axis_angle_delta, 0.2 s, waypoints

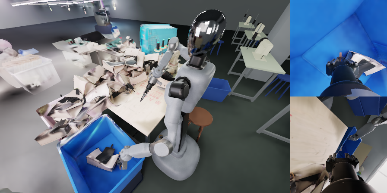R 324 164 192, 9 69 -72, -44 68 59, 44. L 226 611 -282, 23 21 -95, 72 62 31, 14. Camera -168 753 928, 45 -59 -67, -79 -61 1

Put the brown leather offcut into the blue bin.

right position: 0.0 0.0 0.0; rotation: -0.99 0.06 -0.08 0.1; gripper: 4.5
left position: -0.1 -0.3 4.1; rotation: 0.25 -0.75 -0.61 0.3; gripper: 4.0
